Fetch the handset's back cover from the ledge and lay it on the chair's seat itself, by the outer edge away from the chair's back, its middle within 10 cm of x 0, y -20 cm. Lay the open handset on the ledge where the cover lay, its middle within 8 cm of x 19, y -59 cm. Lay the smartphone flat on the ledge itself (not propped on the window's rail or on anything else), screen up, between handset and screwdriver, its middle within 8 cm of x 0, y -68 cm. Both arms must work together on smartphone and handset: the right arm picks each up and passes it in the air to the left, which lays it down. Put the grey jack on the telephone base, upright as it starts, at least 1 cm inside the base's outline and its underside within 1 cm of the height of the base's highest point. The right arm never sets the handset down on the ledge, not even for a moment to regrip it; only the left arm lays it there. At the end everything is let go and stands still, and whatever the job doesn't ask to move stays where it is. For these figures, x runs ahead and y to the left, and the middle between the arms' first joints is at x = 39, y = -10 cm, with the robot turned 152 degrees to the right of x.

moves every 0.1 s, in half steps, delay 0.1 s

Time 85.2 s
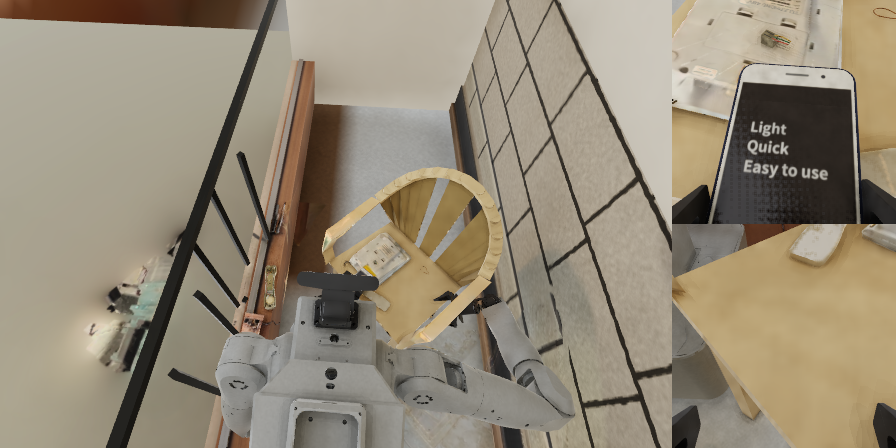C560 R601861355412547503505501600089e643780261 L517854383558555561577487438078e430834256

L368518507503462508490
L366520507505464510490
L365516515505464512490
L367518515503466512490
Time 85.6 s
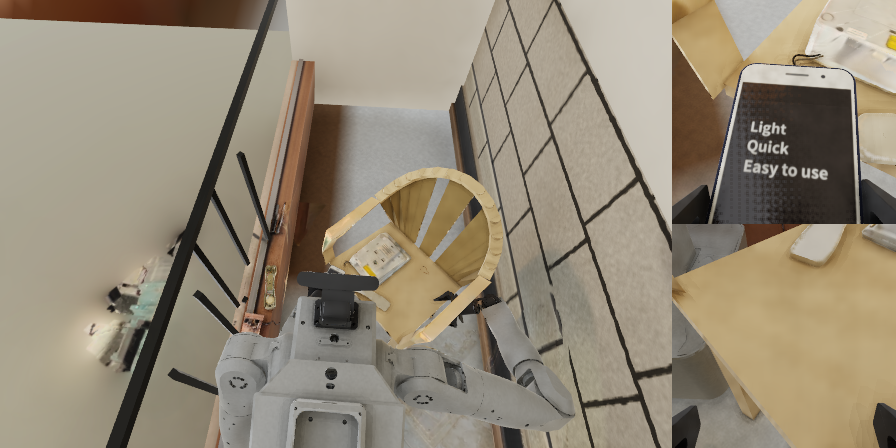C560 R601861355412547503505501600089e643780261 L489858386535555575592494461078e431830244

L370518527503466512490
L373518539503468512490
L387522560499470510490
L394526577497472508490
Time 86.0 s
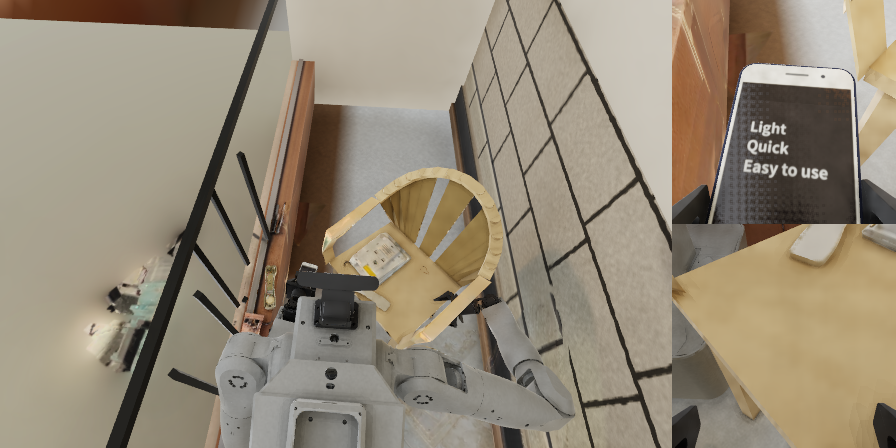C560 R601861355412547503505501600089e643780261 L462861392512556582599503484078e433829242

L414528602497478506490
L428526616497484506490
L438532628496488504490
L441534633496490504490
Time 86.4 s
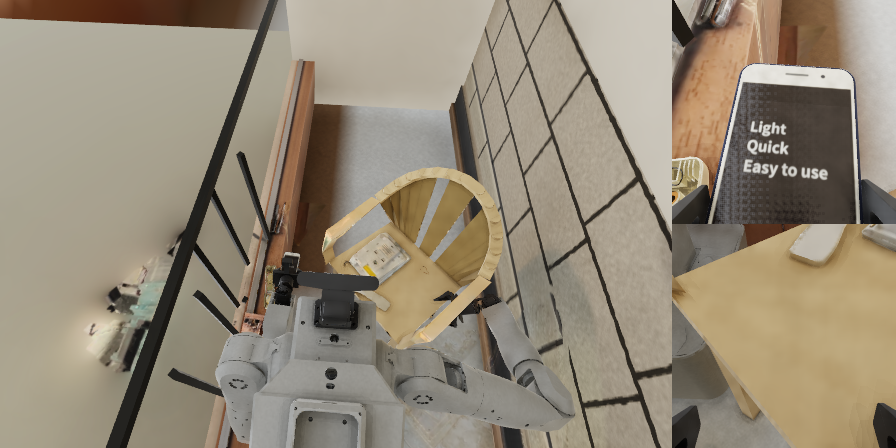C560 R601861355412547503505501600089e643780261 L445868410498559581600507498078e436835257

L440540627496492504490e487520632
L438546622494492504490e483512628
L442546595497494506490e484506600
L444540571499494506490
